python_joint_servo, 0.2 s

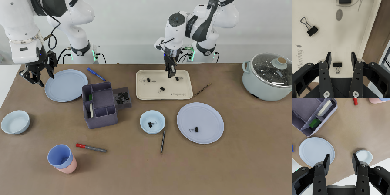R joints 14 -6 -11 -107 -4 101 -52, 529 -385 292, 1 -6 -100, 84 -53 4, 48. L joints -23 -18 -26 -152 -12 134 45, 283 130 53, -4 2 -100, -99 -17 3, 47. Camera 1041 -33 886, -58 3 -81, 3 100 2
right.servo_j([0.248, -0.111, -0.185, -1.859, -0.075, 1.756, -0.912])
right.gripper.move(0.048)
left.servo_j([-0.403, -0.308, -0.450, -2.652, -0.209, 2.331, 0.777])
left.gripper.move(0.047)

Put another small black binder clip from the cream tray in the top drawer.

right.gripper.move(0.049)
left.servo_j([-0.393, -0.406, -0.382, -2.806, -0.229, 2.415, 0.879])
